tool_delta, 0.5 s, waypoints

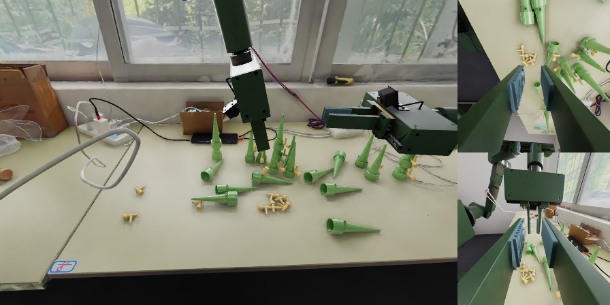R 184 165 355, -100 1 9, 9 -2 100, 21. L 64 221 369, 27 96 -3, 1 3 100, 22. Base. Head 0 34. Camera 377, 0 56 83, 100 1 0

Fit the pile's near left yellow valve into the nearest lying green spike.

R500500500500500500501 L543466638496520497499 B500500500
